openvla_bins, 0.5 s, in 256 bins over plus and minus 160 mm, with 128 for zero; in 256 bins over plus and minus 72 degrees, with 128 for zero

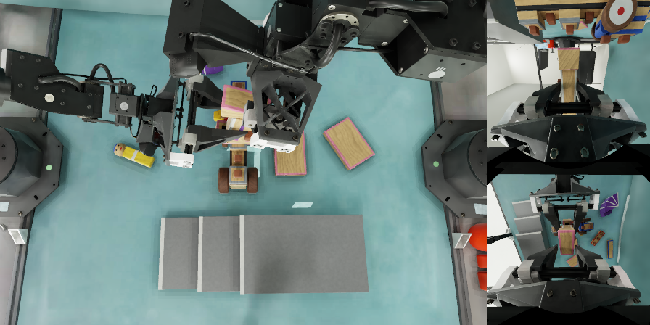R 24 -73 425, -21 20 96, 11 -97 23, 41. L -9 -63 487, 97 11 20, 6 -97 22, 31. Camera 668, 1 -21 -98

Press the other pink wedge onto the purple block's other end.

128 128 129 128 128 127 0 128 128 128 128 128 128 0
